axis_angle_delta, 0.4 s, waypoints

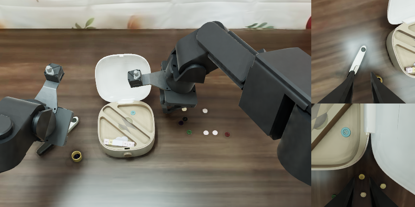R 554 -40 29, -1 25 -97, 100 8 1, 24. L 479 179 74, 41 -11 -90, -26 -96 0, 27. Camera 103 -14 770, 52 0 -85, 0 -100 0

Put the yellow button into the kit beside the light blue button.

right position: -0.3 -0.1 -2.1; rotation: -0.19 0.97 -0.18 0.2; gripper: 2.5
left position: 0.0 0.0 0.0; gripper: 2.8
